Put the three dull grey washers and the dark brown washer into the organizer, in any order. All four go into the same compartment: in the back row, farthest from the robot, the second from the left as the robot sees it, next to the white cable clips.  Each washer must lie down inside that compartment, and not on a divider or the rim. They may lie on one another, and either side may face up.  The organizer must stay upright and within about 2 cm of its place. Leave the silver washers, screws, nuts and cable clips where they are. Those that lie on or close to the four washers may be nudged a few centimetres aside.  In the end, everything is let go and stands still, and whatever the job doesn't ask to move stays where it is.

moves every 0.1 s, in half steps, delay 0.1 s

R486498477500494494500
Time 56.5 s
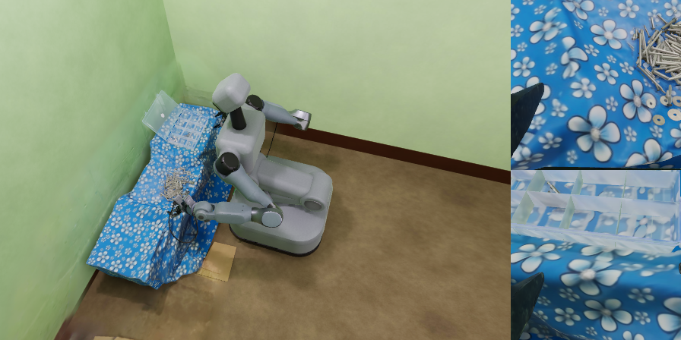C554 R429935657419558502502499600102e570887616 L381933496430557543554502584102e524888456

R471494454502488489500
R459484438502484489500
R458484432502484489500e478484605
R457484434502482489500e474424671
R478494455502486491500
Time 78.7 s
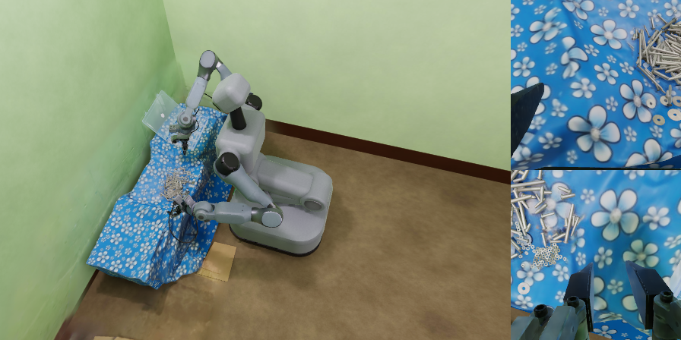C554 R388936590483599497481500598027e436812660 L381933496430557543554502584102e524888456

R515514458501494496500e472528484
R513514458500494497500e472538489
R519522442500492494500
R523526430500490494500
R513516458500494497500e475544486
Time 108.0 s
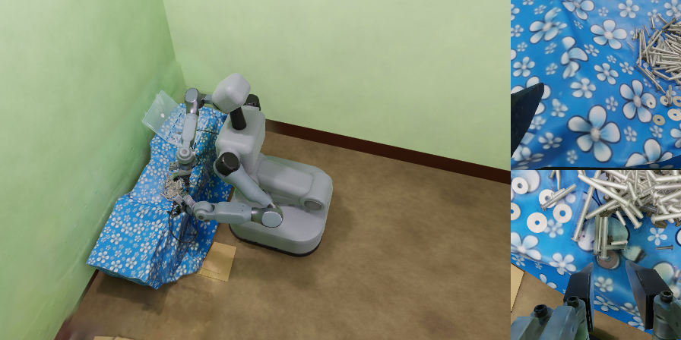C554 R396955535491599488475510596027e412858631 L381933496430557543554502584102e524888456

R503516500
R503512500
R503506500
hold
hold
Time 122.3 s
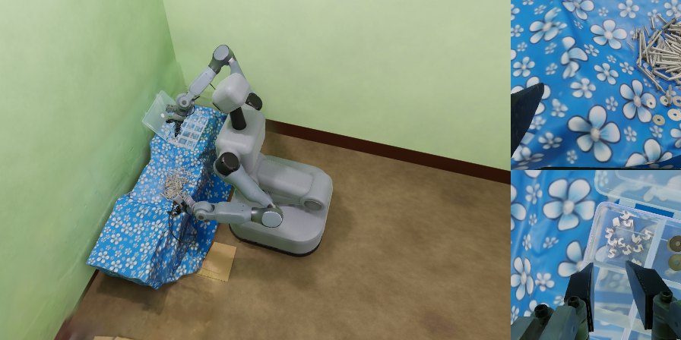C554 R371930623467594495492503600027e456815677 L381933496430557543554502584102e524888456

R518500428498480499500
R511500457498488499500
R511502451498488499500
R513504437498484499500e468476467
R517506422497480497500e462472459
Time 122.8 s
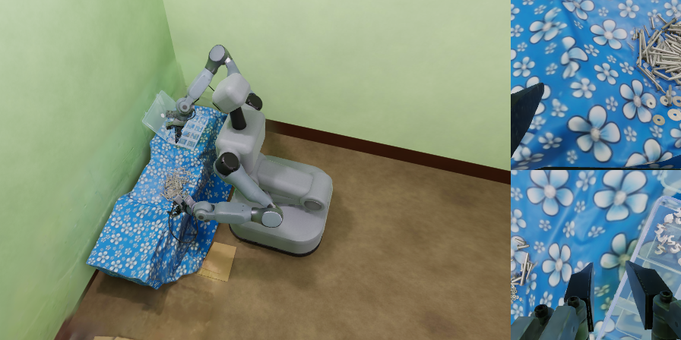C554 R373930609469595489480504598027e450811672 L381933496430557543554502584102e524888456

R511502457498488499500
R508504457498490499500
R511508438498486499500
R514510422498480499500e460486455
R512508450498488499500e473480464
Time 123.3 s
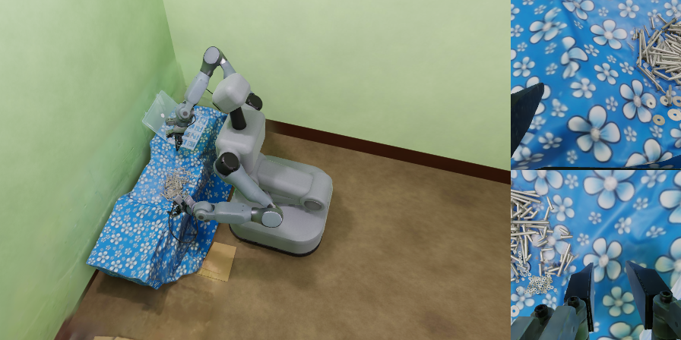C554 R376931594472595484467506594027e443807664 L381933496430557543554502584102e524888456

R511508457498488499500
R512512444498486499500
R513516427498482499500
R508510451498488499500e474496466
R507510453497490500500e474496466
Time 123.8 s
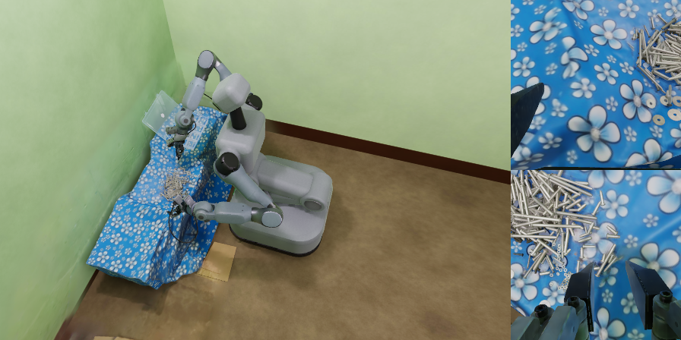C554 R379934580476595480455508589027e434806655 L381933496430557543554502584102e524888456

R506514444498486499500
R512520428497482497500
R507514453498490499500
R508514454498490499500
R507518440498486499500
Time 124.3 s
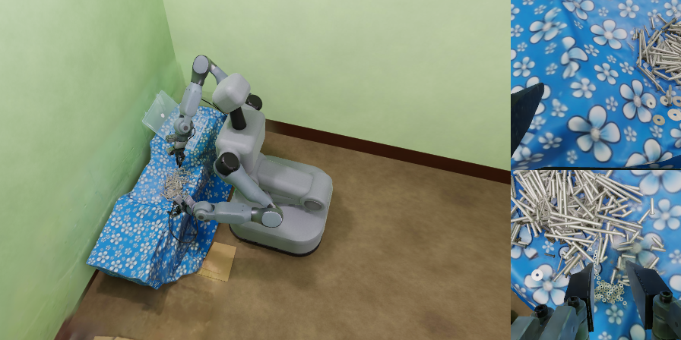C554 R381937567479595476446509583027e427808646 L381933496430557543554502584102e524888456

R512522425497482497500e463540473
R507514453498490499500e478536492
R507514453497490500500
R508518438496486499500
R515524425497482497500
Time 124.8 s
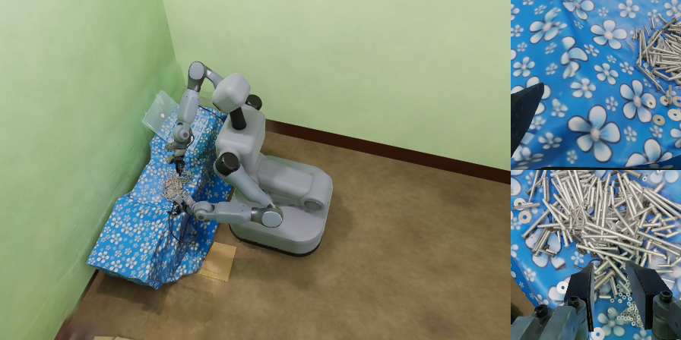C554 R383941553483595472436511576027e421814640 L381933496430557543554502584102e524888456

R508516454498490499500
R507514453498490499500e479542487
R506518441498486499500e476552479
R513522424495484496500
R509514450497490497500
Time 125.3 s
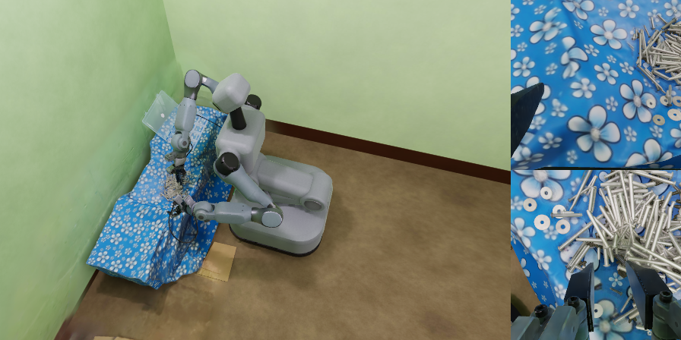C554 R385946538488594469427513567027e415823633 L381933496430557543554502584102e524888456

R504518456498490499500
R505522451498486499500
R511522448497488497500e484566488
R508518457497492497500
R504512471498494499500
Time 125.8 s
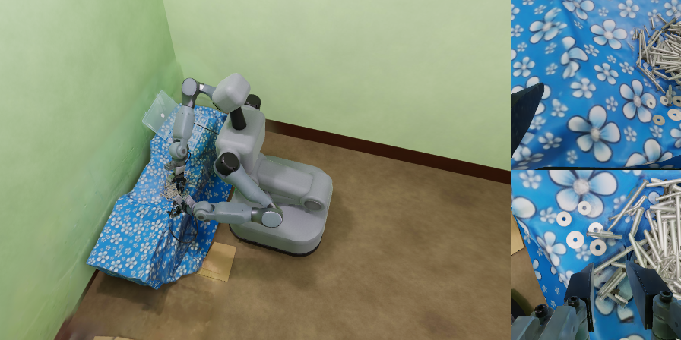C554 R387951527493594467420514559027e411833627 L381933496430557543554502584102e524888456

R503514484
R501520493
R502522494
R502518494
R501514496
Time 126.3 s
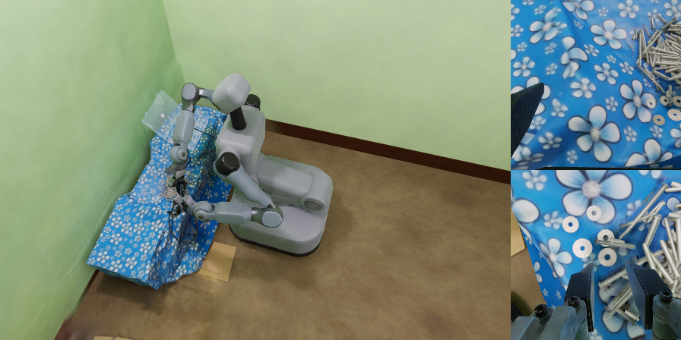C554 R387955524494594467419515557027e410842627 L381933496430557543554502584102e524888456

R500514497
R500514497
R501514496
R501508496
R501504498
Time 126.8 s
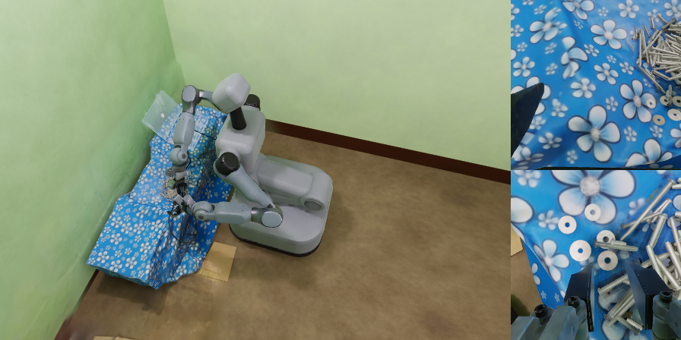C554 R387959524494594467419515557027e410846627 L381933496430557543554502584102e524888456

hold
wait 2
R501504498499498502500
R501508498499496502500
R504510498498494499500
R503514500498494499500
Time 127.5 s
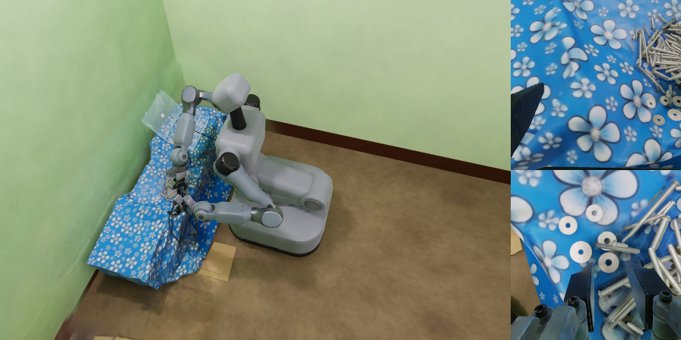C554 R387960523494594466418515555027e410848627 L381933496430557543554502584102e524888456

R502512501
R504508501
R503506500
R501506498
R504508498
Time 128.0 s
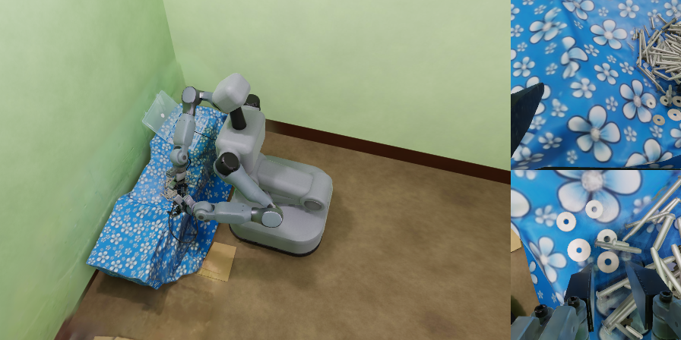C554 R387961523494594465417515554027e410849627 L381933496430557543554502584102e524888456

R504508498
R500500500
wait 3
R500504500
R501506498
R501506498
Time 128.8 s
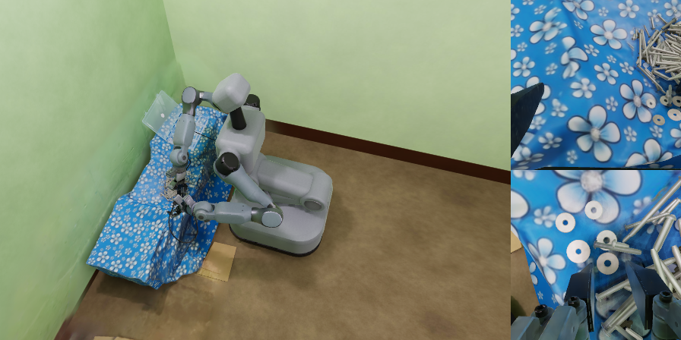C554 R387962523494593465417515554027e410849627 L381933496430557543554502584102e524888456

R503504500
R504504501
R504504501
R503504500
R503504500
R504504501
R504504501
R504506501502502504500
R504506501506504508500
R507504501505502504500
R510504498
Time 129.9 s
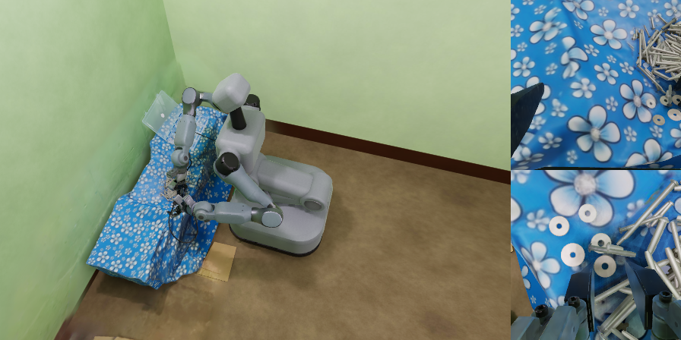C554 R386962523490594467418510556026e410851627 L381933496430557543554502584102e524888456

R510504498
R510504498
R510504498
R510504498
R510504498
R510504498
R510502498
R510500498
R512500495498498496500
R514502493497498495500
R511504496
R507508498
